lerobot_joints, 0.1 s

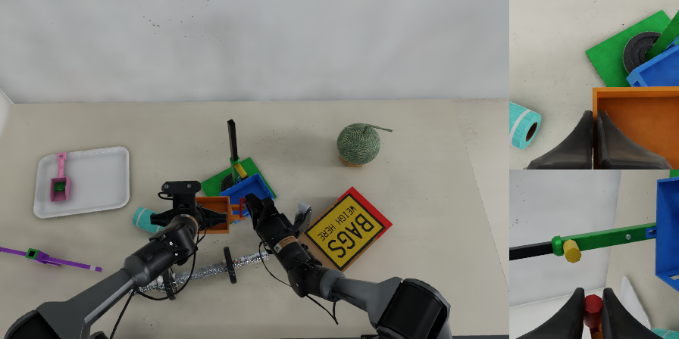R joints 54 96 -35 30 -48 82, 326 -9 185, 84 50 -23, -26 -1 -96, 13. L joints -43 85 -53 37 40 -67, 315 128 169, 57 0 -82, 0 -100 0, 3. Camera -2 -7 1046, 43 -1 -90, -2 -100 0
{"right_j1.pos": 53.9, "right_j2.pos": 96.1, "right_j3.pos": -34.8, "right_j4.pos": 30.1, "right_j5.pos": -47.9, "right_j6.pos": 82.1, "right_grip.pos": 13, "left_j1.pos": -42.6, "left_j2.pos": 84.7, "left_j3.pos": -52.8, "left_j4.pos": 36.5, "left_j5.pos": 40.3, "left_j6.pos": -66.8, "left_grip.pos": 3}

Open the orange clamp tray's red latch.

{"right_j1.pos": 54.2, "right_j2.pos": 94.9, "right_j3.pos": -34.9, "right_j4.pos": 30.9, "right_j5.pos": -46.8, "right_j6.pos": 81.2, "right_grip.pos": 9, "left_j1.pos": -42.6, "left_j2.pos": 84.7, "left_j3.pos": -52.8, "left_j4.pos": 36.5, "left_j5.pos": 40.3, "left_j6.pos": -66.8, "left_grip.pos": 0}
